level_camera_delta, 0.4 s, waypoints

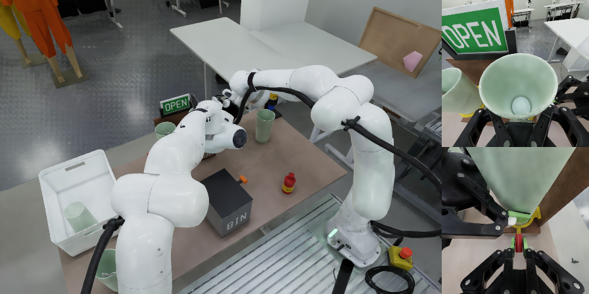R -13 887 959, -56 77 -30, -46 1 89, 17. L -92 826 928, -48 49 73, 84 0 55, 78. Camera 982, 1 72 70, 100 -1 0

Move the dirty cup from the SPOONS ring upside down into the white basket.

R500500500500500500483 L499480499500500500460
